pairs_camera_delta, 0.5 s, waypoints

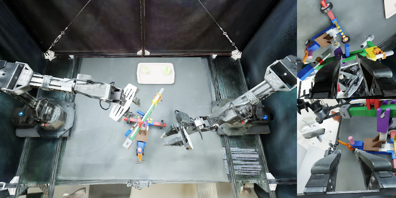R 68 179 803, -89 39 22, -13 -69 71, 28. L -52 48 805, 37 29 88, 50 -86 7, 30. Camera 974, 2 -41 -91

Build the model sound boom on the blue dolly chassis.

R: position x=-13 y=+30 z=-20 rotation rx=+15.5 ry=+11.6 rz=-18.3 grip=+1 | L: position x=-1 y=+2 z=+1 rotation rx=+0.2 ry=-0.1 rz=+0.3 grip=-1
